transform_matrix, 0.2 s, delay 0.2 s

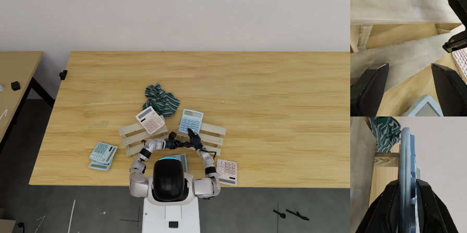R 370 -99 130, 89 46 0, -1 1 100, 15. L 310 -57 65, 26 -80 -54, -57 -58 59, 46. Camera -166 -20 1192, 51 0 -86, 0 -100 0
right matrix: -0.461 -0.010 0.887 0.370 0.887 0.010 0.461 -0.099 -0.013 1.000 0.004 0.130; gripper: 0.015
left matrix: 0.780 -0.566 0.265 0.310 -0.150 -0.580 -0.800 -0.057 0.607 0.585 -0.538 0.065; gripper: 0.046

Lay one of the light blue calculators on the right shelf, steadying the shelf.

right matrix: -0.461 -0.011 0.887 0.370 0.887 0.010 0.461 -0.099 -0.014 1.000 0.005 0.130; gripper: 0.046
left matrix: 0.792 -0.557 0.249 0.305 -0.171 -0.594 -0.786 -0.054 0.586 0.580 -0.566 0.056
